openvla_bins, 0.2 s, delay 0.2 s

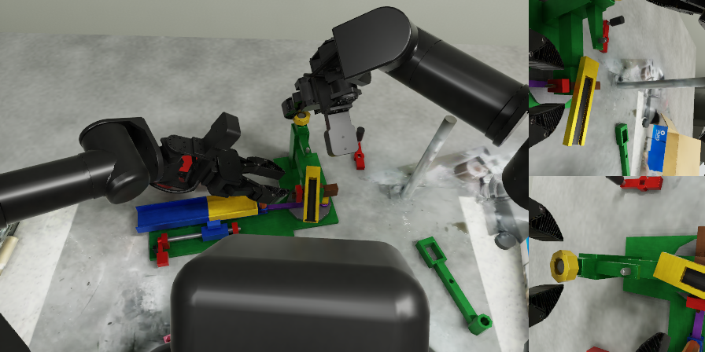R 84 -141 899, -14 10 99, -97 21 -16, 49. L 31 16 864, 84 19 51, 17 80 -58, 40. Camera 833, 0 -59 -81

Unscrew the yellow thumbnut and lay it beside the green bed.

129 127 128 128 144 151 115 128 128 128 128 128 128 97
